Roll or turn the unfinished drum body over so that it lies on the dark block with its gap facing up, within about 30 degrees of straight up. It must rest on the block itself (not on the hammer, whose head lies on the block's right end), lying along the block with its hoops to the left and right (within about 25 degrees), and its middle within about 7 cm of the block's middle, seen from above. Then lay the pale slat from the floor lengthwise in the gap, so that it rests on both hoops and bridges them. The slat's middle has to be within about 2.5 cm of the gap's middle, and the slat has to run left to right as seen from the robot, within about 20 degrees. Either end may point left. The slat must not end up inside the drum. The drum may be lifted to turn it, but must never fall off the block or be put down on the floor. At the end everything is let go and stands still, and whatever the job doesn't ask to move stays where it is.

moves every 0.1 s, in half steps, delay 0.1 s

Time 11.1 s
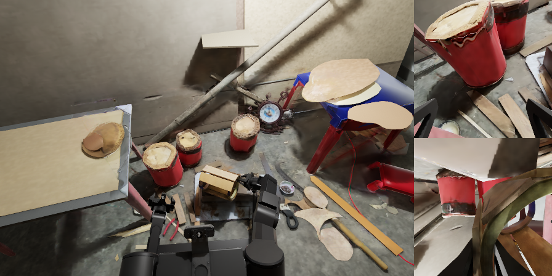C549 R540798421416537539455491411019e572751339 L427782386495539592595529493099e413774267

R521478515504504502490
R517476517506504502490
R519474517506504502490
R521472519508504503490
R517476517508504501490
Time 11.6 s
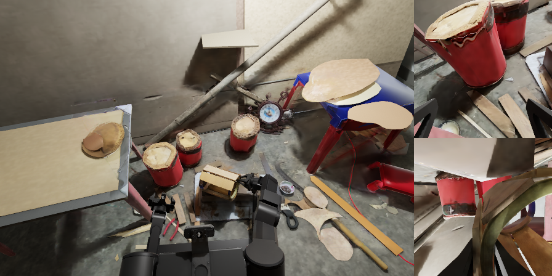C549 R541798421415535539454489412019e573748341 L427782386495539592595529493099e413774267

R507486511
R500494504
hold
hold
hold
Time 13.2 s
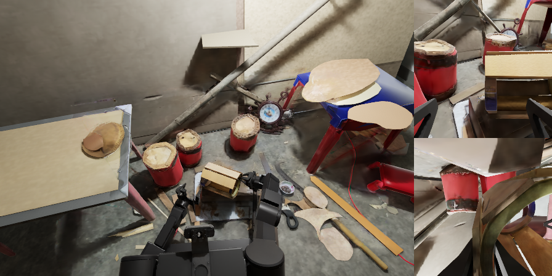C549 R543796423416535541453491412019e574748341 L474778398543505590590491458099e411772291

L574554505503516482500e490466594
L546564505501510488500e490462590
L518566507502506494500e492460584
L491566513504500502500e493460574
L471562518504494506500e496462566
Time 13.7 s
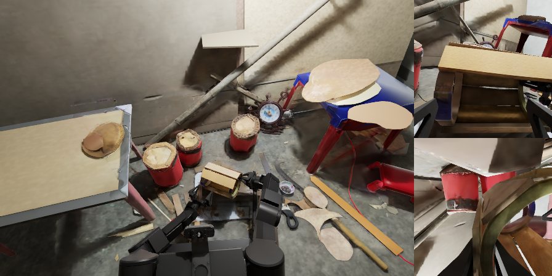C549 R543796423416535541453491412019e574748341 L490787399551489585582475448099e409764312

L461554517505494508500e496464556
L459542517505494510500e497470544
L461532517503494510500e498476532
L471518512503496508500e497484520
L483510509e497492510
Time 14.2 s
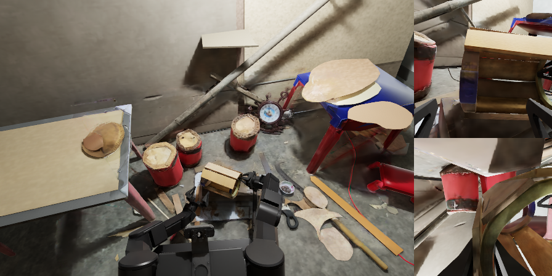C549 R543796423416535541453491412019e574748341 L483796402546487588585479452099e409757323

L490504505
L492502503
L494502504
L494502504
L494502504
L494502504
L494500504
L496500502
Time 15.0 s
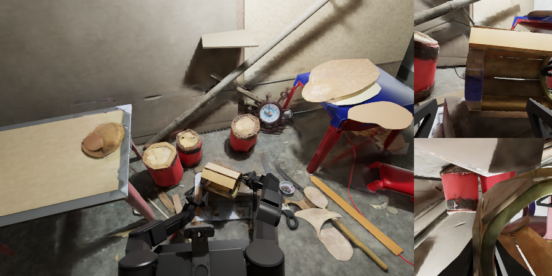C549 R543796423416535541453491412019e574748341 L482797403546487588586480452099e409756324

hold
hold
hold
L501498514504496502460
L502494526506494506460
L512492537506494506464
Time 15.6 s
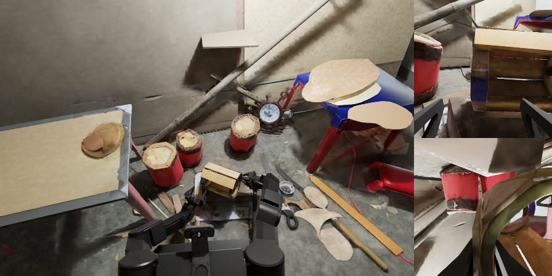C549 R543796423416535541453491412019e574748341 L479797404544487589587483454075e409756325

L528486534504498502484
L528490530502498500500
L517492521
L513496517
L513496515
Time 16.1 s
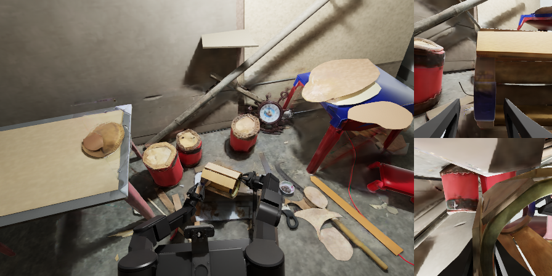C549 R543796423416535541453491412019e574748341 L482796411542487590589487456048e414755329

L519492515
L519490515
L519492515
L515494515
L513496509500500498460
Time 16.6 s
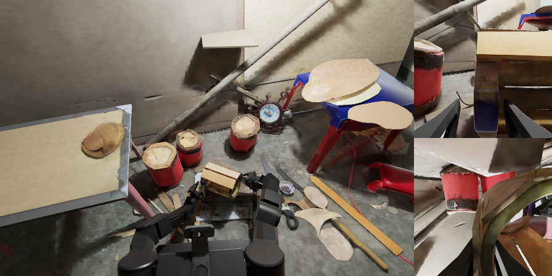C549 R543796423416535541453491412019e574748341 L483796414542487590589487456048e416754331

L512496505500500498460
L510496503500500498466
L504496502500500498477
L506496502500500498477
L504496502500498498477
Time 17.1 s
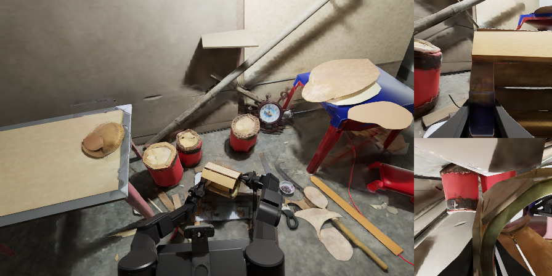C549 R543795423416534542453491412019e574748341 L485795415543486589589487456024e418754332

L504496502
L506496502
L506496502
L504496502
L504496500
L502496500
hold
R500504496
R500504496498500500536
R500504496498500500537
R500504498498500500530
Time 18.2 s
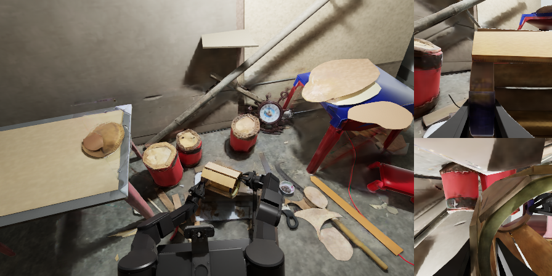C549 R543795423416534542453491412034e574748341 L484796416541487590589487457024e418754332

R502506498500500498510 L506496496
R500504498 L506496496
R500506498 L504496496
L504498496
R515502491500504498500 L504498496
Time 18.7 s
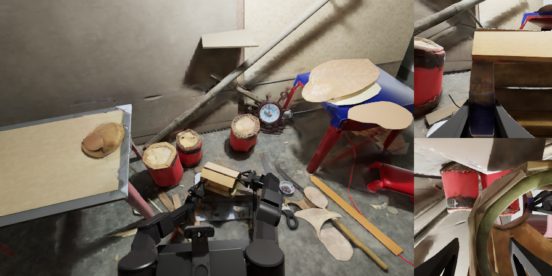C549 R543794423416533542453491412054e574749340 L484796416541487590590487458024e418754332

R529498484502510496500 L504498496
R552490477517512489500 L504498498
R556488470525506482500
R540486479521502483500
R543478481519498481500 L502498496498498504490
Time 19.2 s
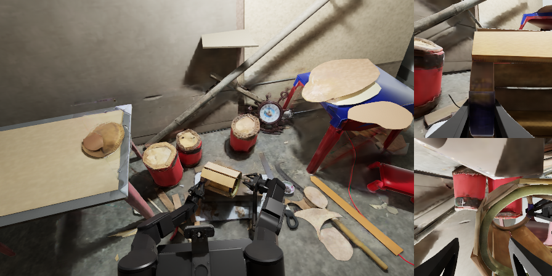C549 R553794418421537549448502415054e575757330 L484796416541487590589487457024e418754332

R556472474520494477500 L505494492495494508490
R558478476515496479500 L507492488496494504490
R562482470513492479500 L511486487487494507490
R554476468517484479500 L509482489479490513490
R552484471511488479500 L511472489487494507490
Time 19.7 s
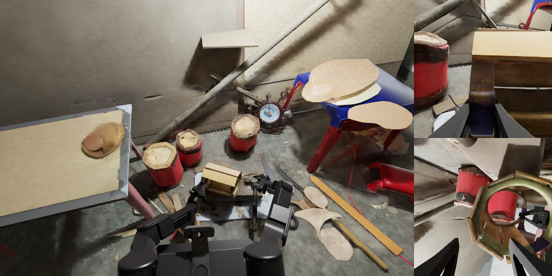C549 R563788413423540551455522414054e583757322 L485796414534499594593490466024e417755331

R556482470509486479500e554478474 L521470489486496505490
R548474467513480481500 L521472491479492509490
R544484471509484483500 L518466497488494505490
R533496482503494490500 L522454503488494505490
R505502492 L520456505479488511490
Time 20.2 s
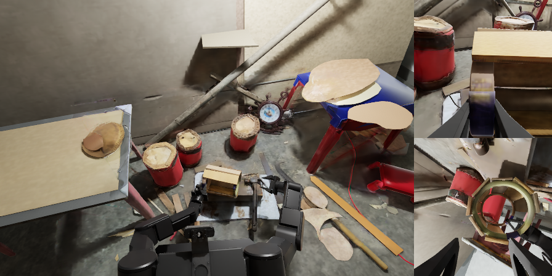C549 R576783406424546546469537412054e595752316 L486794411525520595597493476024e416754331

R492504495 L530454504477488508490
R492504497 L546452503478492505490
R494504498 L548454503476492502490
R492504495 L538460507476488502490
R494504498 L529464510476486502490
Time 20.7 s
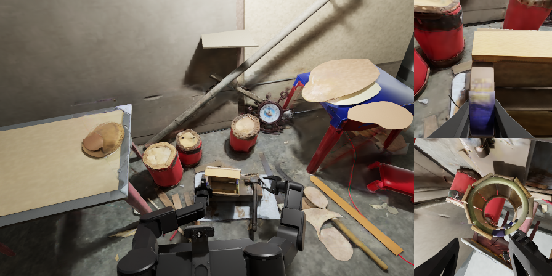C549 R576783406424547546470537412054e597751316 L490789409510547588599496490024e422747340

R496504498 L527468512474486502490
R496502500 L527468516474486502490
L523472520474486502490
L514478523474484502490
L506484524474482504490
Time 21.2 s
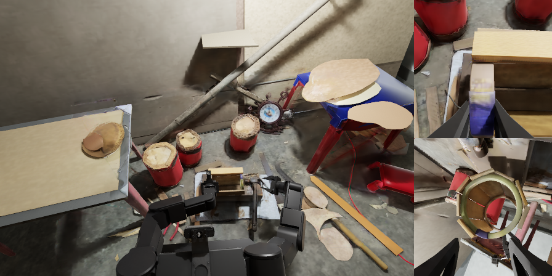C549 R576783406424547545470537412054e596751315 L497785409501571571600495504024e433738350

L504486524474480502490
L502486526474480502490
L498490526472480500490
L498488530472478498490
L494490532472478498490
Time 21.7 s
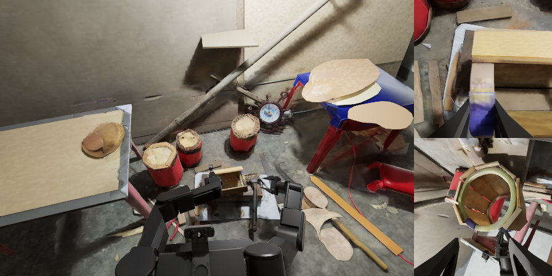C549 R576783406424547545470537412054e596751315 L500786409493588547598498518024e444728356

L494492530472478496490
L488498527480484499490
L484502529488490501490
L482506523488492501490
L487504521488494499490
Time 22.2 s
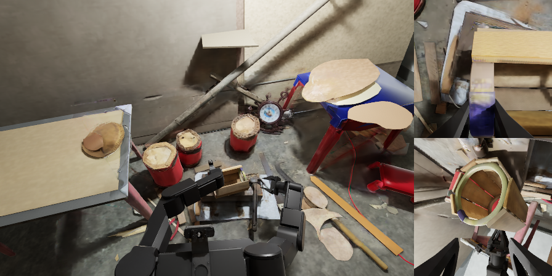C549 R576783406424547545470537412054e596751315 L502787412494596528596499526024e451721358

L489502521490494499490
L487498517496494502490
L489492513
L489492511
L489492511
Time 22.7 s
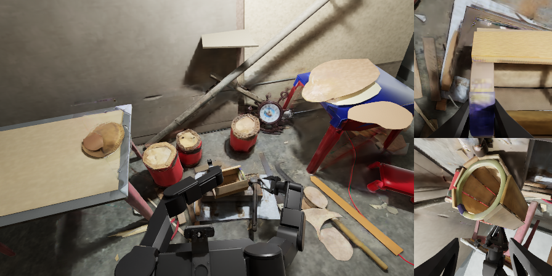C549 R576783406424547545470537412054e596751315 L501789414494597522596499528024e453719359

L489492511
L489492511
L493492508
L496496504
hold
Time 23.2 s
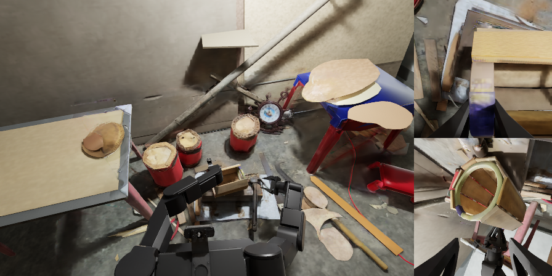C549 R576783406424547545470537412054e596751315 L500788415494597523596499528024e453719359

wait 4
L500506500
L500512500
L498514500
L498518496
L498524494496500500490
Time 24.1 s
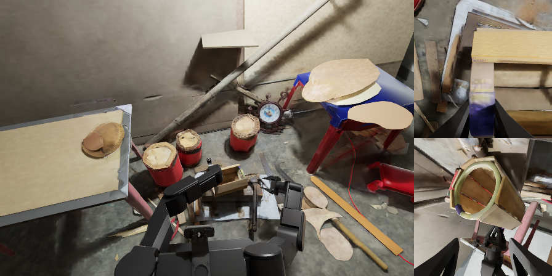C549 R576783406424547545470537412054e596751315 L500788416493597523596500529024e453719359

L501524490
L499528488
L497530488
L499528488
L500500500500500500490
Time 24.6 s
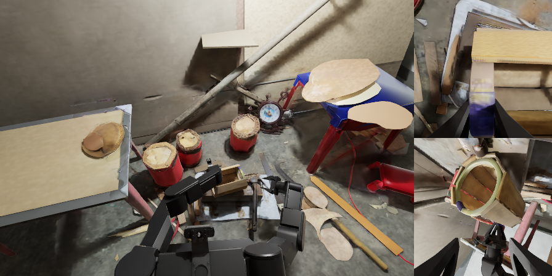C549 R576783406424547545470537412054e596751315 L500790416493597523596500528024e454719358

L500500500
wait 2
L500502498500500500525
L500502498500500500525
L498504498500500500522
L496508496498500500505
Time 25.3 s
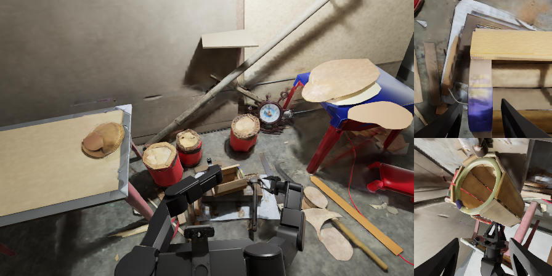C549 R576783406424547545470537412054e596751315 L500789417493597524596500528045e454719359

L496510496
L494510496
L496506498
L494482498506500496500
L492460495512498495500
L467450484523500490506
L444448470529502488506
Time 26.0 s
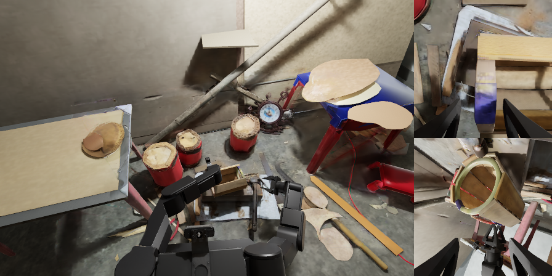C549 R576783406424547545470537412054e596751315 L497784417493595531595497531048e448720358

L437482456519504487507
L443508456513504491505
L453516457510502495500
L451522459506502496500
L440528464504500496500
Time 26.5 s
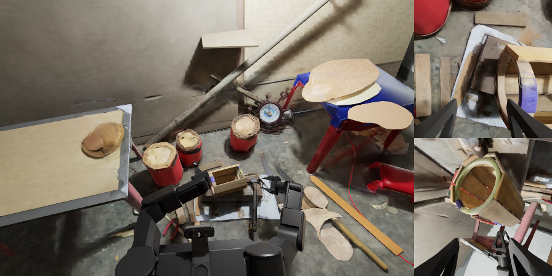C549 R576783406424547545470537412054e596751315 L481782410498589546594487530055e424730353

L434532467504498498500
L464522475
L470524476500500500505
L461528477502500500505
L440546466
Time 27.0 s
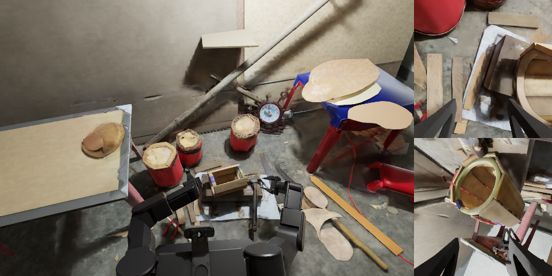C549 R576783406424547545470537412054e596751315 L470787405498587549594485531058e413736345

L450536475
L459530479496498502500
L465532482498500502500
L450544473
L452540475496496504500
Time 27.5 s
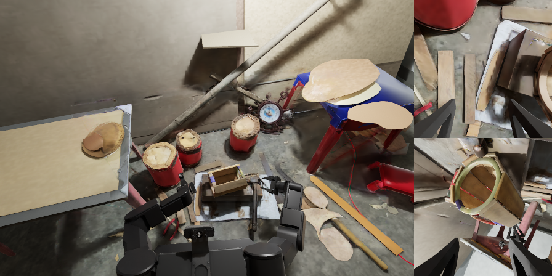C549 R576783406424547545470537412054e596751315 L459796400496588548594487531059e405740339

L465530482496498504506
L479522491498500502506
L475528488496498504500
L471530484494498504500
L473526488
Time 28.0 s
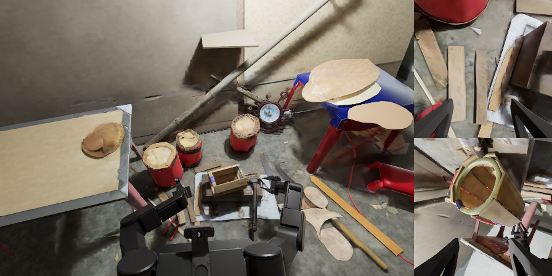C549 R576783406424547545470537412054e596751315 L453801397495589546594489532064e401743334

L475524488496498504500e493512483
L477524488496496504500
L481524489496496502500
L483522491
L481520491496498502500
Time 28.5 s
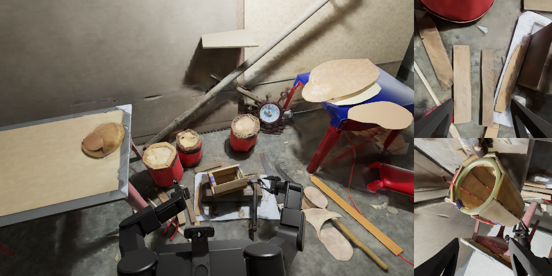C549 R576783406424547545470537412054e596751315 L450804396493589546594491532064e400744332

L481518491494498502500
L482514493
L486512493
L488510493
L490510493
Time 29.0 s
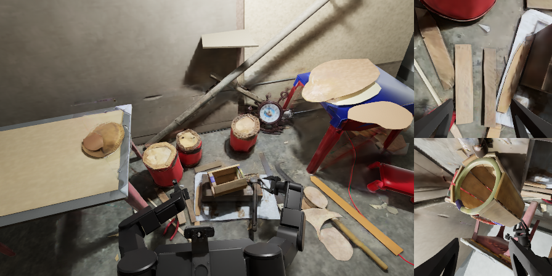C549 R576783406424547545470537412054e596751315 L449805395493589545594491533064e399744331

L490510493
L492508495
L494506496
L498504496
L498504498
L500502498
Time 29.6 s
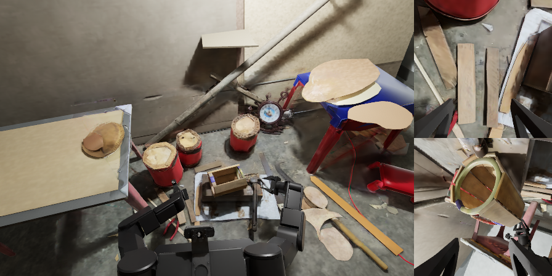C549 R576783406424547545470537412054e596751315 L447806395492590544594492533064e399744331

hold
hold
L496520496500498502500
L491540489
L487564483494498504500
L483570485494496504500
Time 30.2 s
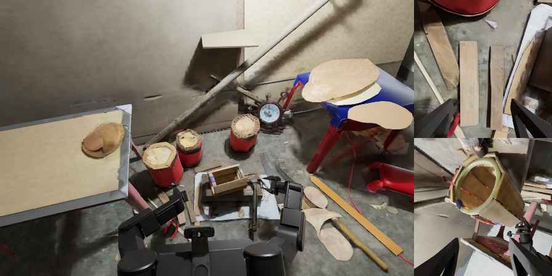C549 R576783406424547545470537412054e596751315 L445812393491590543594493534064e399746329

L487566491496496504500
L493570485494496502500
L495570488494496502500
L495564490494496502500
L498540494494498502500
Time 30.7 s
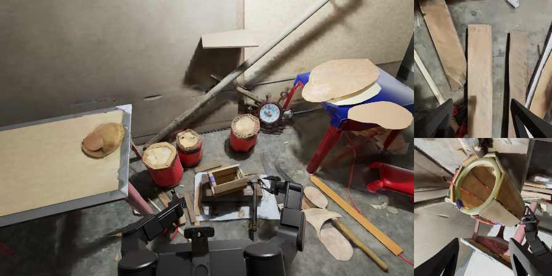C549 R576783406424547545470537412054e596751315 L441829390487591539593498536064e402752325

L500532498
L506530504
L508534499
L508530495498498500500
L506522498
